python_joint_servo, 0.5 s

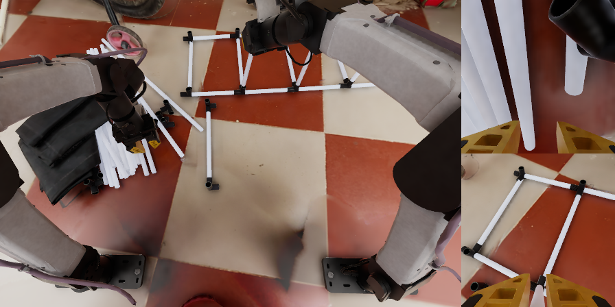R joints 25 123 111 -29 -5 2, 534 -43 199, 64 41 -64, 47 -88 -9, 10. L joints -9 114 79 -66 7 -32, 313 245 35, -19 -8 -98, 41 -91 0, 25. Camera 71 -4 558, 39 2 -92, 1 -100 -2
right.servo_j([0.439, 2.138, 1.939, -0.509, -0.094, 0.031])
right.gripper.move(0.010)
left.servo_j([-0.150, 1.984, 1.375, -1.144, 0.116, -0.556])
left.gripper.move(0.025)

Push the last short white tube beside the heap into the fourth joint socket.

right.servo_j([0.443, 2.179, 1.933, -0.508, -0.094, 0.032])
right.gripper.move(0.000)
left.servo_j([-0.137, 2.010, 1.315, -1.079, 0.119, -0.541])
left.gripper.move(0.017)
